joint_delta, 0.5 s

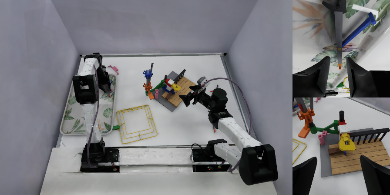R joints 8 56 23 24 -32 -6, 307 -173 190, 75 64 -16, 65 -76 1, 82. L joints 5 138 119 -71 6 -12, 430 315 32, -2 -12 -99, 30 -95 10, 31. Camera -173 54 959, 50 0 -87, -1 -100 0

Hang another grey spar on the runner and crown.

R500500500500500500501 L497502478536499498499
